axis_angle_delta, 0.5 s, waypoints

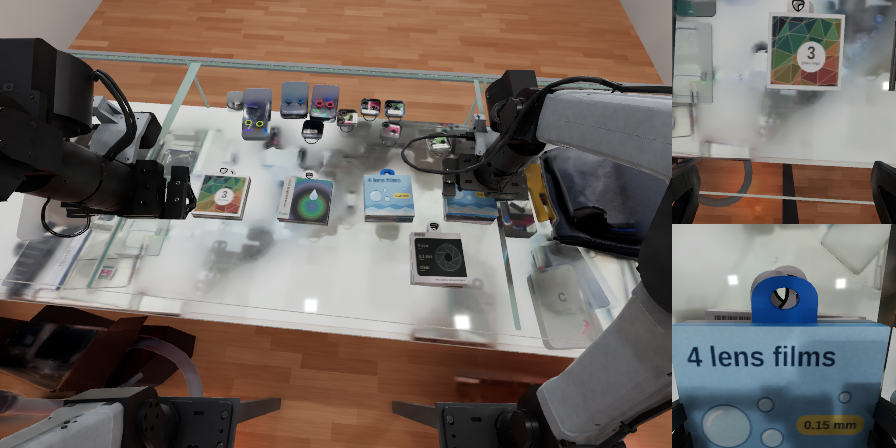R 390 -247 33, 16 -1 -99, -6 -100 0, 92. L 287 263 163, 36 0 -93, 0 -100 0, 97. Camera 52 2 559, 46 1 -89, 2 -100 0

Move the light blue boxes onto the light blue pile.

right position: 0.2 9.4 4.1; rotation: 0.09 -0.33 0.94 2.7; gripper: 8.8
left position: 0.0 0.0 0.0; gripper: 9.8
